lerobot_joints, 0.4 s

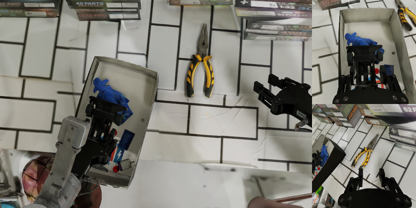R joints -6 34 6 -113 50 58 14, 449 -217 126, 63 53 -56, 36 -84 -39, 32. L joints 16 16 12 -123 -8 53 -12, 401 113 60, 69 -38 -62, -44 -90 6, 49. Camera 271 10 1021, 18 -2 -98, -9 -100 0
{"right_j1.pos": -6.0, "right_j2.pos": 34.0, "right_j3.pos": 5.9, "right_j4.pos": -112.7, "right_j5.pos": 49.6, "right_j6.pos": 58.2, "right_j7.pos": 14.2, "right_grip.pos": 46, "left_j1.pos": 16.1, "left_j2.pos": 16.5, "left_j3.pos": 12.2, "left_j4.pos": -123.4, "left_j5.pos": -7.9, "left_j6.pos": 52.7, "left_j7.pos": -12.0, "left_grip.pos": 70}

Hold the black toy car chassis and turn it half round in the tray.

{"right_j1.pos": -3.9, "right_j2.pos": 41.2, "right_j3.pos": 2.8, "right_j4.pos": -105.2, "right_j5.pos": 57.7, "right_j6.pos": 53.6, "right_j7.pos": 22.4, "right_grip.pos": 44, "left_j1.pos": 15.6, "left_j2.pos": 17.1, "left_j3.pos": 13.1, "left_j4.pos": -121.3, "left_j5.pos": -8.7, "left_j6.pos": 50.8, "left_j7.pos": -11.1, "left_grip.pos": 68}
